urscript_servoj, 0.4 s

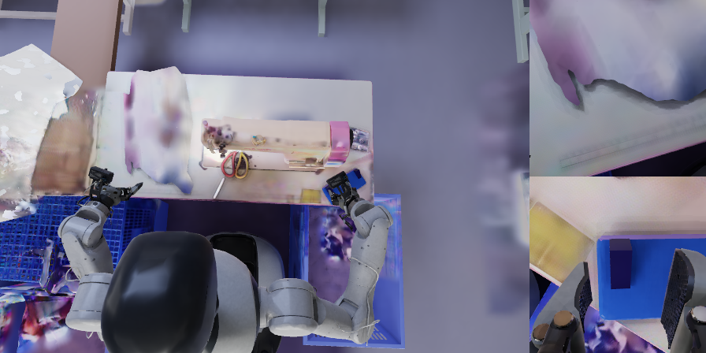R joints -110 -45 124 -107 -32 -39 63, 348 -438 91, 51 31 -80, 52 -85 0, 47. L joints 109 -79 -122 -134 52 -30 -60, 355 347 173, 79 -20 -58, -28 -96 -4, 121. Camera 221 -167 1245, 14 1 -99, 4 -100 0
servoj([-1.9176, -0.7769, 2.1606, -1.8762, -0.5656, -0.6837, 1.1077]) # right
rq_move(156) # right
servoj([1.8979, -1.3863, -2.1376, -2.3373, 0.9153, -0.5293, -1.0555]) # left
rq_move(0) # left

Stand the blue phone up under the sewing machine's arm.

servoj([-1.9152, -0.7802, 2.1345, -1.8602, -0.5988, -0.6933, 1.0761]) # right
rq_move(158) # right
